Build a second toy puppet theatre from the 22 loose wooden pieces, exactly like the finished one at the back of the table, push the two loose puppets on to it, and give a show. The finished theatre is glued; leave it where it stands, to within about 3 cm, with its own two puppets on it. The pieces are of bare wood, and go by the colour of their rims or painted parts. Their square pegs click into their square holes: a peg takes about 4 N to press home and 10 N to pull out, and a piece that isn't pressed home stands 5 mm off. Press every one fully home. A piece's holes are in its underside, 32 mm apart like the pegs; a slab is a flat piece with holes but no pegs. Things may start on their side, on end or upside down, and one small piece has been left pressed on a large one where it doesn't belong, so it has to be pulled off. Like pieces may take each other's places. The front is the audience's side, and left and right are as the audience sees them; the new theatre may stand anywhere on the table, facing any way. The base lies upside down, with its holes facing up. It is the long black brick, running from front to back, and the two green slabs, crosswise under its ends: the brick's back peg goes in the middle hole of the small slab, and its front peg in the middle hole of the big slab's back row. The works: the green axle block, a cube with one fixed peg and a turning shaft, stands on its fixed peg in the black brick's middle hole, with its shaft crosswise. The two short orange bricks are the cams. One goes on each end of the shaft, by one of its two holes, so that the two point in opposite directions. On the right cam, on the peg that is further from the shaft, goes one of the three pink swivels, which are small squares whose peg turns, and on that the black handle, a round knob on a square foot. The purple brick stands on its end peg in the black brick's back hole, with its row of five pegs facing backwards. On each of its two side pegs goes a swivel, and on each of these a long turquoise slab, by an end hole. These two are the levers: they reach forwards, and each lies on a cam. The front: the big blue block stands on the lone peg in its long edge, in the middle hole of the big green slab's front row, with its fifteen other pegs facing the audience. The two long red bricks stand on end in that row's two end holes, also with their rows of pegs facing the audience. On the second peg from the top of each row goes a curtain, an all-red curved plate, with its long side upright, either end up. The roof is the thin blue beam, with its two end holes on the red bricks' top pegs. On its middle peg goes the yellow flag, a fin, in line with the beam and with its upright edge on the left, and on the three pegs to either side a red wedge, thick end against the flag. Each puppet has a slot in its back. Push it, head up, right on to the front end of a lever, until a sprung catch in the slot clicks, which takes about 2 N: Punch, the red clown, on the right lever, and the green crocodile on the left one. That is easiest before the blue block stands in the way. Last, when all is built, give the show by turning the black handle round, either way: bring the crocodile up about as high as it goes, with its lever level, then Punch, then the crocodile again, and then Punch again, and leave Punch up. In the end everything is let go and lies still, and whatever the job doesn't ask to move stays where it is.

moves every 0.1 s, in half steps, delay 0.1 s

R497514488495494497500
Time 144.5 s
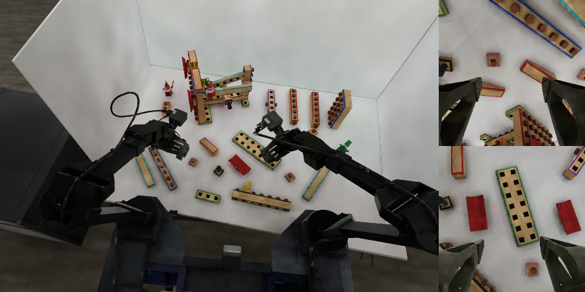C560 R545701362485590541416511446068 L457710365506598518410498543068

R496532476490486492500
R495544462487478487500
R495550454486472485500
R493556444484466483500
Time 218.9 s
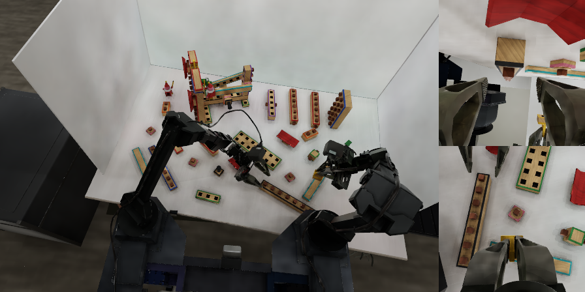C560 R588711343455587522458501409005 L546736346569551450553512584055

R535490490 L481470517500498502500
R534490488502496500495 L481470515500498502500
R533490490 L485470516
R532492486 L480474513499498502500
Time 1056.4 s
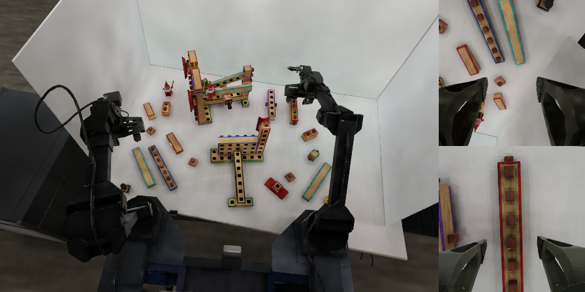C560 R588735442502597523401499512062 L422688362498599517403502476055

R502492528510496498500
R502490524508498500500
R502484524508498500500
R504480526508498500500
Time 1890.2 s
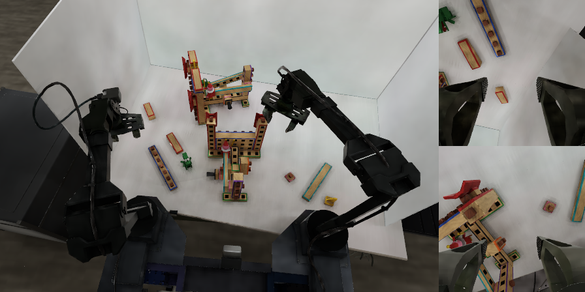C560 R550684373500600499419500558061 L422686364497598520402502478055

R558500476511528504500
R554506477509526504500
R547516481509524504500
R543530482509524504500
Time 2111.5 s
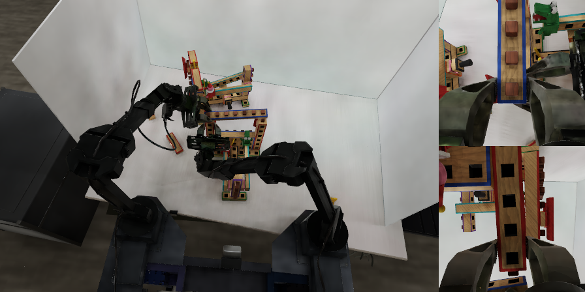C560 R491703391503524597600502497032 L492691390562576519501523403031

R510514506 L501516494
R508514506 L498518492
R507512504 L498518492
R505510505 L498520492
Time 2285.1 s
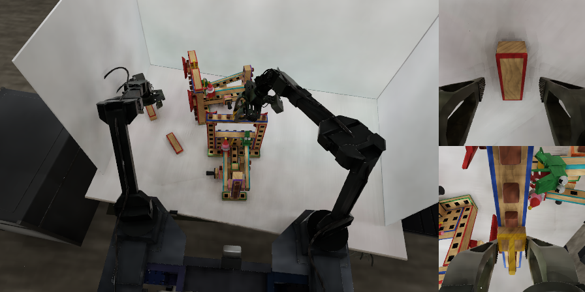C560 R514690391451587501503501600030 L420741436492597522408502461061

R499516496 L482500519
R499518496 L479498517
R499518496 L477496518
R497518497 L480492519506498501500
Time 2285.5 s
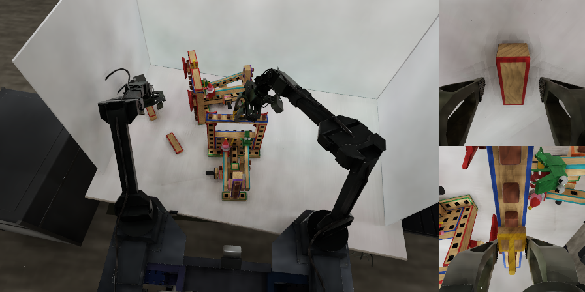C560 R514690391451587501503501600030 L420744437493597522408502461061

R500514498 L479492517
R500516498 L482492519506498501500
R499518496 L479494515
R499516496 L475494518505498503500
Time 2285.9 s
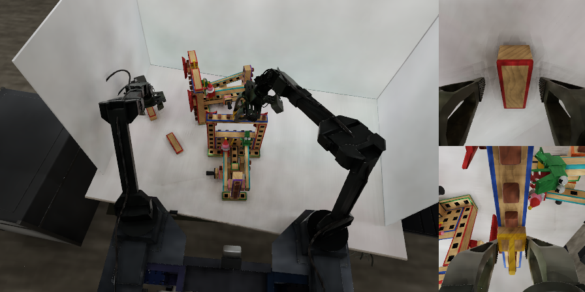C560 R514690391451587501503501600030 L420746437493597522408502461061

R499518494 L477494518505498503500
R499516496 L473492517507496503500
R499516496 L475490516507498503500
R500518498 L477492516506498501500
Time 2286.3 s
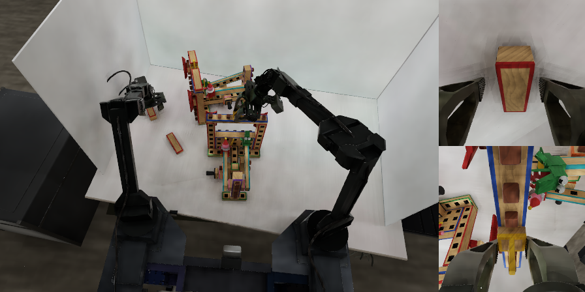C560 R514690391451587501503501600030 L420747438493597522408502461061

R499518496 L477494516507498503500
R499516496 L473488517507496503500
R499516496 L476490512504496501500
R500518498 L473488515504496501500
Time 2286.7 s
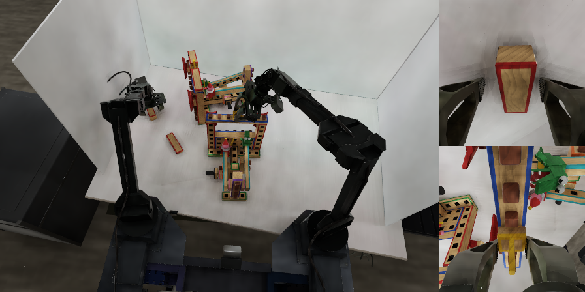C560 R514690391451587501503501600030 L420748439493597523408502462061

R500516498 L478490511504496501500
R499518496 L475490508504496501500
R499518496 L476488510
R499518496 L473488508504496501500
R499518496 L475488508
R499518496 L475490506
R499518496 L475490508
R499516496 L478488509
R499518496 L475488508
R499518496 L475488508
R499518496 L473490508
R499518496 L473490508
R501516498 L473486508504496501500
R501518496 L475488508
R501516498 L477492507
R501518496 L477492507
R499516496 L475488508
R501518496 L475490508
R499518496 L473488508
R499518496 L475490508
R499516496 L473490506
R499518496 L478488509
R499518496 L475488508
R500518498 L475490506505496503460
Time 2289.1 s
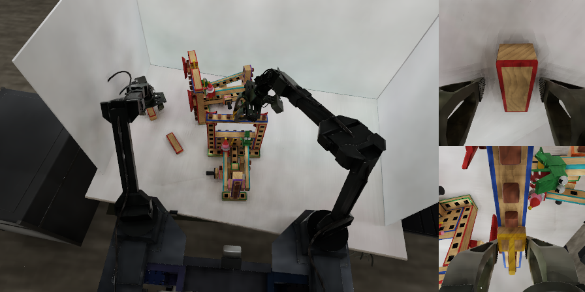C560 R514690391451587501503501600030 L420748439493597523408502462061

R497518497 L475490508504496501460
R501518496 L475490508504496501460
R501518496 L477488505502496501470
R499518496 L477488507502496501470
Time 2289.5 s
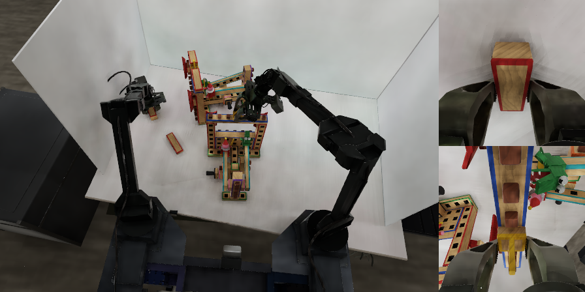C560 R514690391451587501503501600030 L420748439493597523408502462031

R499518496 L479490507502496501470
R499516496 L477488507
R499518496 L477490507
R499518496 L479492505
R497516497 L477490507
R499516496 L477490507
R499518496 L477490507
R499516496 L477490507
R500516498 L477490505
R499516496 L477490505
R499518496 L483490506
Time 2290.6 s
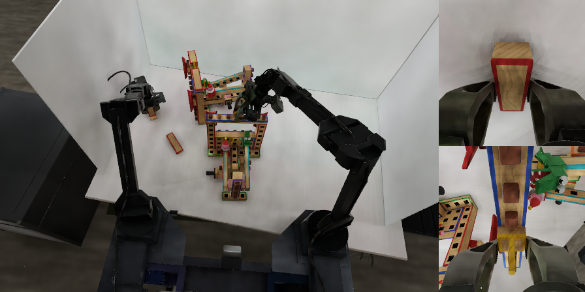C560 R514690391451587501503501600030 L419748439492597523408502461031

R499516496 L490490509
R501518498 L492490508
R499516496 L493492506
R499518496 L491492506
R500516498 L492488508
R499516496 L491492506
R499518496 L489490507
R500516498 L491490506
R499518496 L494490508
R500516498 L492490508
R499516494 L493494506
R500516498 L494488510
R499516496 L492490508
R499518496 L490490509
R501518496 L494490508
R501518496 L499472502
R501518498 L507458496
R501518498 L515438492
R500516498 L521420491504498499490
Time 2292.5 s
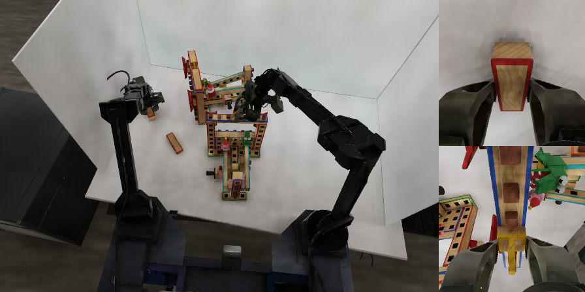C560 R514690391451587501503501600030 L418747438492597522408501460031

R499518496 L532412486497488495490
R499518496 L540406485490480492490
R499518496 L547402475483474490490
R500516498 L551396474481470488490
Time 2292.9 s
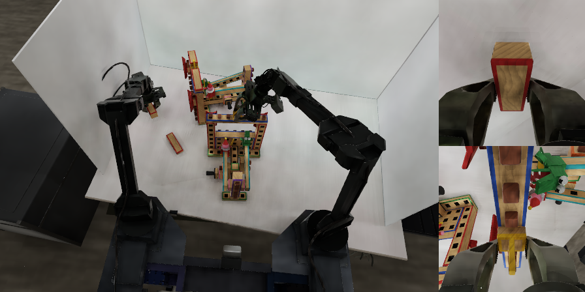C560 R514690391451587501503501600030 L423736433493599514413501451031

R499518496 L556392466479470489490
R499518496 L556388460477470491490
R499518496 L559380453475470491490
R500514498 L560378449475470491490
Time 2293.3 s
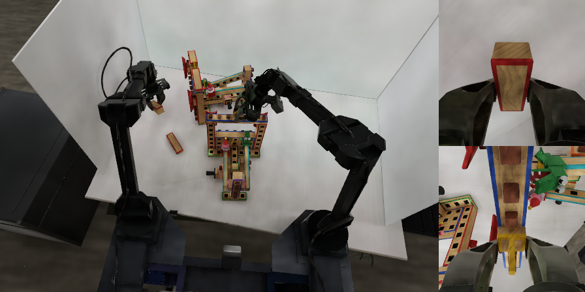C560 R514690391451587501503501600030 L432722425499600495424496435031

R499518496 L561374443474474494490
R499516496 L560374439474474496490
R499518496 L559374437475476500490
R499518496 L559372437476478502490
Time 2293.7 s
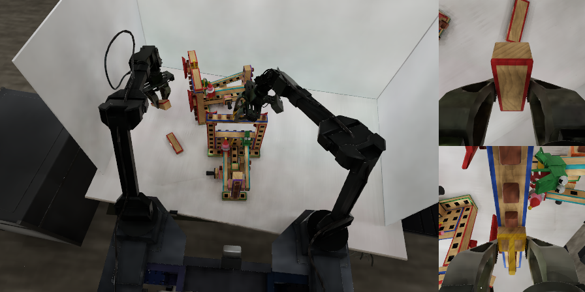C560 R514690391451587501503501600030 L442704413504597476437484424031

R499516496 L561376436479478505490
R499516496 L566380437481478508490
R499518496 L581392442490476517490
R500518498 L593404448495474522490
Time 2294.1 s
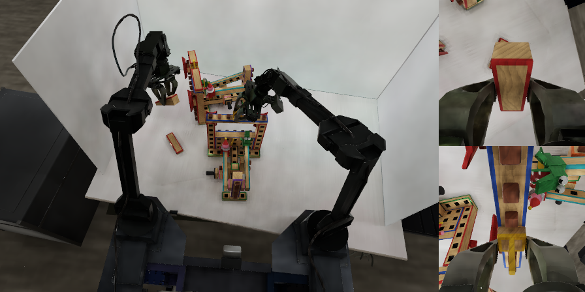C560 R514690391451587501503501600030 L453686402504592462451468419031

R499518496 L578434465502480518490
R499518496 L556458483507488513490
R501518496 L537472493510490508490
R499518496 L530476497512490507490
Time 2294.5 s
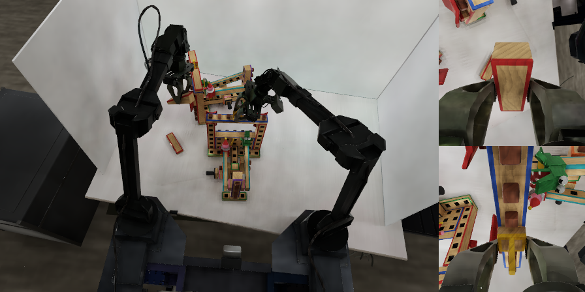C560 R514690391451587501503501600030 L466678396498592460464462415031

R499516496 L532476497512490507490
R499516496 L534476496512490509490
R499518496 L528478496510492508490
R499518496 L528480496512494506490
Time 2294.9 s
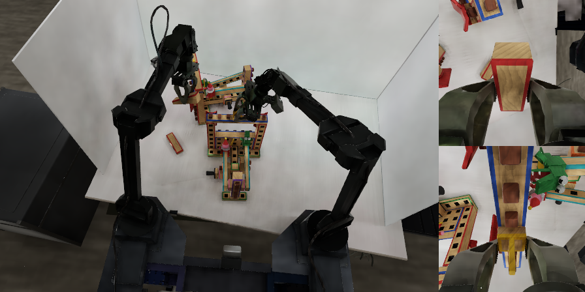C560 R514690391451587501503501600030 L471677396495593463472464411031

R499516496 L530480497514492505490
R499518496 L534482498514492505490
R501518496 L534480496514492505490
R499516496 L536480496514492505490
